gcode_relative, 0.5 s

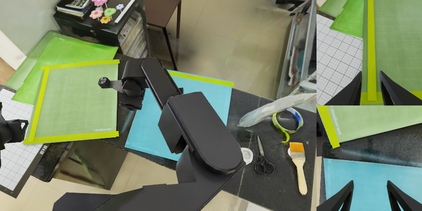R 460 -263 105, 2 18 -98, 99 -11 0, 54. L 381 133 73, 67 8 -74, 11 -99 -1, 29. Camera 148 -394 721, 44 7 -90, 5 -100 -5

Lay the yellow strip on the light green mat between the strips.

T1 G91 G1 X0.0 Y0.0 Z0.0 A0.0 B0.0 C0.0 S54.6
T2 G91 G1 X0.1 Y0.9 Z11.2 A0.4 B-1.4 C0.1 S30.4
